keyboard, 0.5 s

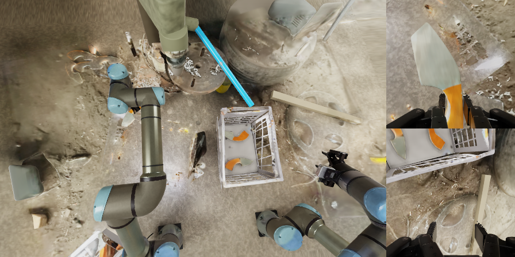R 581 669 12, 26 88 40, 16 -45 88, 58. L -291 919 303, -7 98 -19, -70 8 71, 27. Camera 1113, 5 98 21, 100 -6 0

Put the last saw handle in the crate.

L> d82 r101 s125 k11 e13 j7 x27
